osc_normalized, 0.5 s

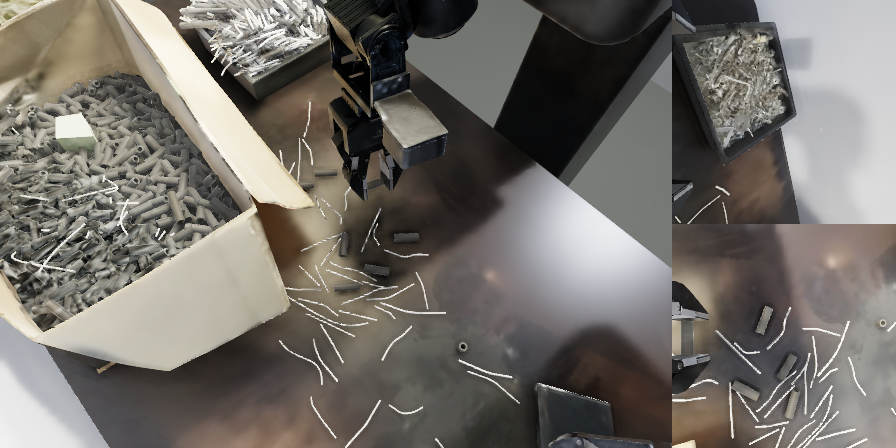R 186 -49 56, 9 25 -96, 95 -31 0, 31. L 359 335 142, 79 -22 -58, -28 -96 -2, 107. Camera 458 180 620, -31 -34 -89, -75 67 0

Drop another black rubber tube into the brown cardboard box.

[0.164, -0.116, 0.308, 0.043, -0.002, 0.156, 1.00, 0.000, 0.000, 0.000, 0.000, 0.000, 0.000, -1.00]
